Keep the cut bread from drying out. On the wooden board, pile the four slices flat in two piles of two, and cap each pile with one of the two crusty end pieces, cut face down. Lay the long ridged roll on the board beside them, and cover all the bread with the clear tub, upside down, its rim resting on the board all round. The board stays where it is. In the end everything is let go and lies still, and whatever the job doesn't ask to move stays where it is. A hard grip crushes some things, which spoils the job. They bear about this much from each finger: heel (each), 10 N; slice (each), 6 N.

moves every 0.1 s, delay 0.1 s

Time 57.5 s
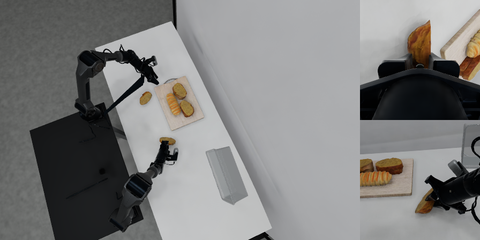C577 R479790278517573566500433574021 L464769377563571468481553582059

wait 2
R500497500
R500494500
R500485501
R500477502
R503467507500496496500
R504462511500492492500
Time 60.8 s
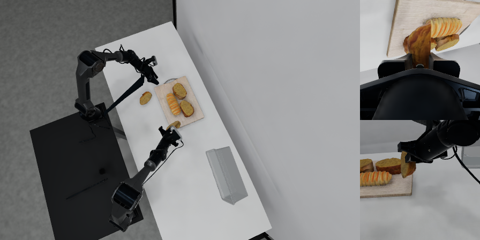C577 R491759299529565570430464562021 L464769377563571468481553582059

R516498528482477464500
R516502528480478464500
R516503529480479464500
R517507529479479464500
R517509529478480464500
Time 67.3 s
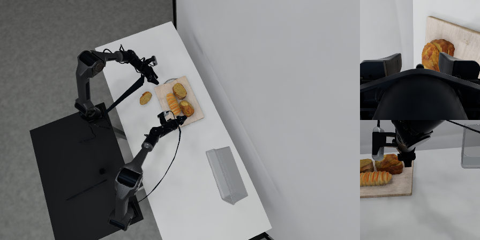C577 R506759308565559547446580475056 L464769377563571468481553582059

R514499465499509505500
R508497481500506503500
R504497491500503501500
R502497496
R502497497
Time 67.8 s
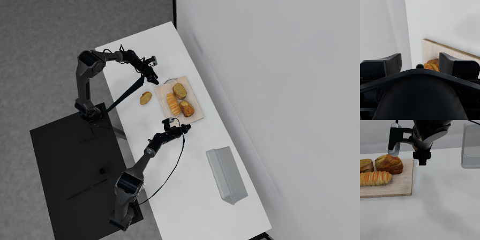C577 R510759298566563540439577479056 L464769377563571468481553582059

R502496497
R502496497
R502497497
R502499498
R502500499
hold
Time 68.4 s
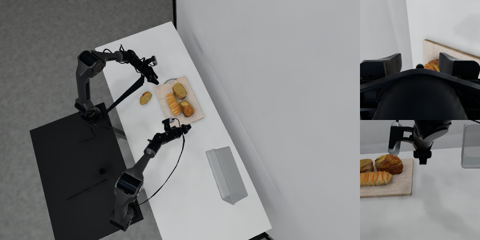C577 R510758297567563540439577480056 L464769377563571468481553582059

hold
hold
hold
L493497499499497500500
L486495499497494501500
L469496494493486503500
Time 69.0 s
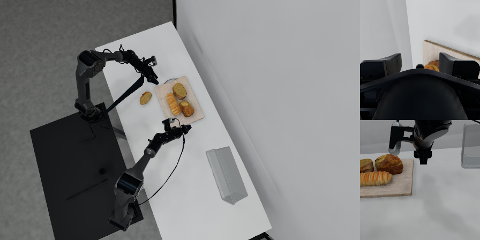C577 R511758297567563539439577480056 L463769377563571469480554582059

L456498491489479505500
L444509482484474509500
L440520476481472512500
L446529469479475513500
L454534466479479512500
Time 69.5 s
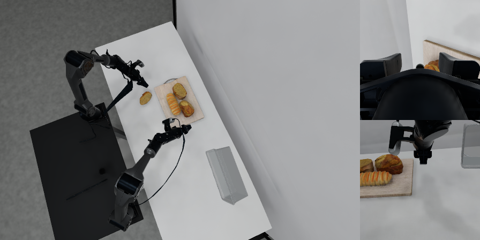C577 R511758297567563539439577480056 L443771370563572472453565560059

L472534470483485510500
L485534474487489508500
L499533481493494505500
L507531484497497503500
L510526486
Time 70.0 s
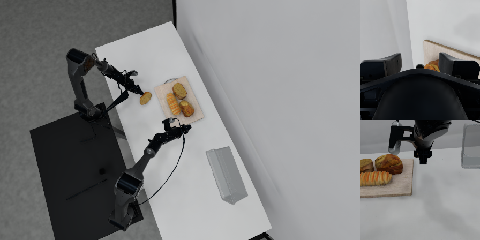C577 R511758297567563539439577480056 L435783360561573469436569535059

L509523488
L505517490
L503513492
L500508495500501502495
L499506496500502502495
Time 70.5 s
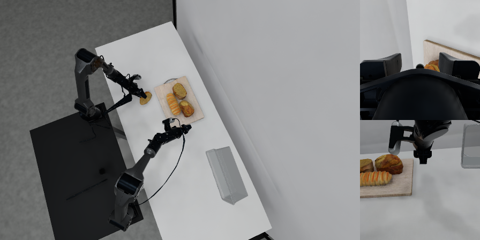C577 R511758297567563539439577480056 L438789357561573469436569534058

L498505496501502502495
L498505497501501502495
L499505497501501502495
L499504497500502501495
L499503497500501501495
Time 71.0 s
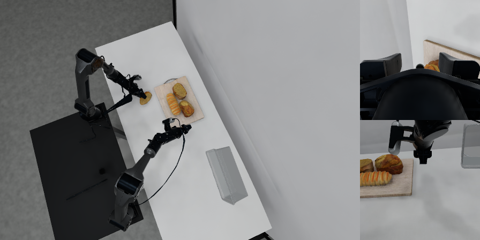C577 R511758297567563539439577480056 L438790357561573469435568534049

L499502498500501501495
L499501499501501500495
L499501499500500500495
L500500499500500500495
L500500500499499500495
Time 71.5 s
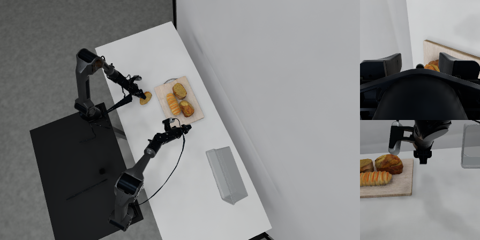C577 R511758297567563539439577480056 L438790356560574469435568536040

L500500500500499500495
L500500500500499500495
L500500500500500500495
L499500499500500500495
L499500499500500500495
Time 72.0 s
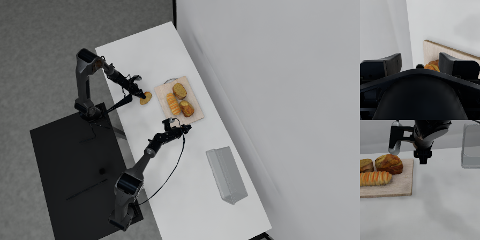C577 R511758297567563539439577480056 L438790357560574469435568535031

L499500499500500500495
L500500500500500500495
L500500500500500500495
L500500500500500500495
L500500500500500500495
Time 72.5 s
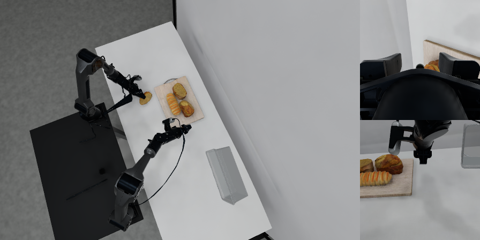C577 R511758297567563539439577480056 L438790357560574469435568535024

L500500500500500500495
L500500500500500500495
L500500500500500500495
L500500500500500500509
hold
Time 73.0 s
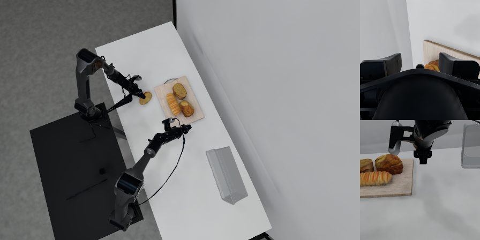C577 R511758297567563539439577480056 L438790357560574469435568535022

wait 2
L500497500
L500493500
L500485500
L500477501500501500500
L500473502505505501500
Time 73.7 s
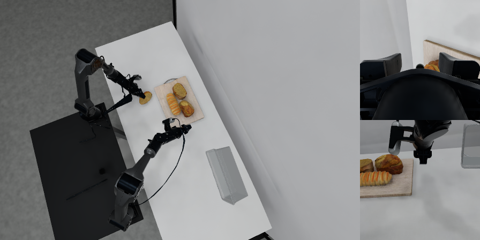C577 R511758297567563539439577480056 L438788357560574470435567535022

L499473503508508502500
L499478505513511503500
L500484508515513503500
L501490509514511502500
L502493511512509501500
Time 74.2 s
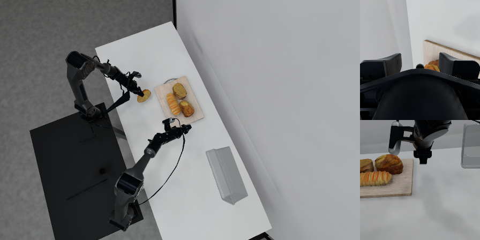C577 R511758297567563539439577480056 L437780358554579472438560551022

L503495510508505500500
L504496509505503500500
L504496507504501499500
L504496506503501499500
L504496506503501499500
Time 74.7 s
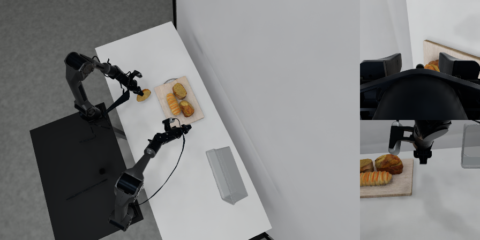C577 R511758297567563539439577480056 L437780359552582474441556558022

L504495505
L504496505
L502497503
L501499502
hold
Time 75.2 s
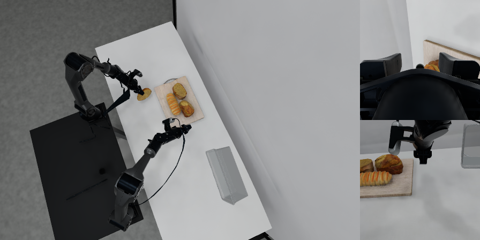C577 R511758297567563539439577480056 L438779360552582476442555560022

hold
hold
L500500502503502501500
L501500505506505501500
L503498512515511502500
L505497518521516503500
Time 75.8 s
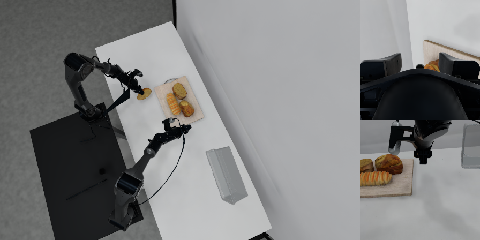C577 R511758297567563539439577480056 L438779361551583478443552564022

L509494527530522504500
L512492532535526504500
L518489536538527504500
L522486537539528504500
L528484536539528503500
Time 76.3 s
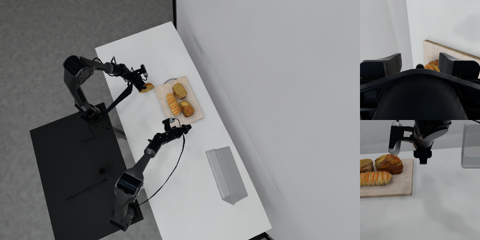C577 R511758297567563539439577480056 L444776372543590500467515593022

L532482534539528503500
L538480530539529502500
L543479525538529501500
L548481516537530501500
L552483510537530500500
